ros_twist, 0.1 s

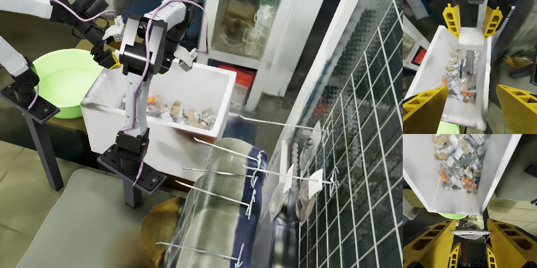R 304 -94 488, -9 29 -95, -89 -44 -5, 52. L 243 21 496, 34 -63 -69, -87 -49 1, 79. Camera -490 -666 1300, 59 28 -76, 54 -83 12

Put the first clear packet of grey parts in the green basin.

right_twist: {linear: {x: 0.004, y: 0.010, z: -0.007}, angular: {x: 0.01, y: 0.02, z: 0.01}}
right_gripper: {position: 0.047}
left_twist: {linear: {x: 0.002, y: -0.002, z: -0.004}, angular: {x: 0.01, y: -0.01, z: -0.02}}
left_gripper: {position: 0.078}
